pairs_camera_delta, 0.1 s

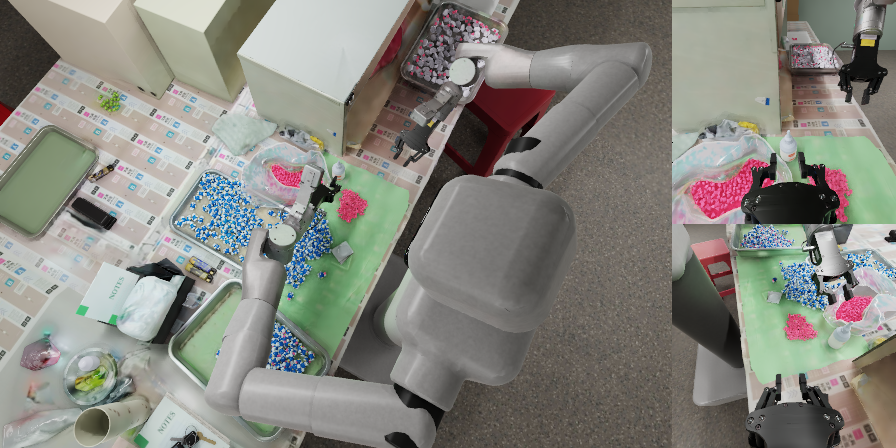R 179 -177 1096, -51 73 45, -75 -64 19, 26. L -24 -120 1083, 39 -66 64, 91 41 -12, 32. Camera 1106, 0 -29 -96

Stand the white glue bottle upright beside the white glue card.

R: position x=+0 y=+0 z=+0 rotation rx=+0.0 ry=+0.1 rz=+0.1 | L: position x=+14 y=-15 z=+16 rotation rx=+0.1 ry=+0.2 rz=+0.1 grip=+1
